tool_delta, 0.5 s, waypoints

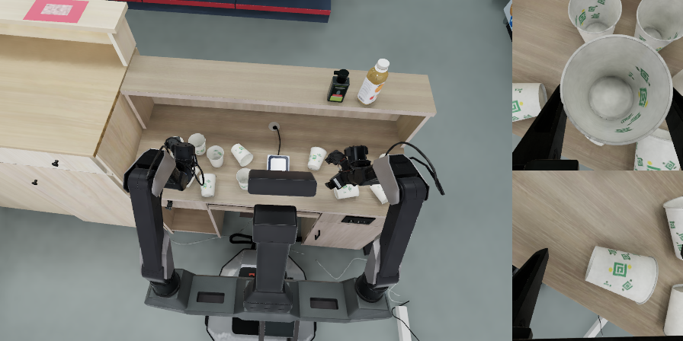R 328 1030 508, -12 89 44, 81 -17 57, 106. L -281 1001 569, -24 66 71, 95 2 31, 67. Camera 1158, 1 89 46, 100 -1 0

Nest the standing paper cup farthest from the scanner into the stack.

L442594434481502512489
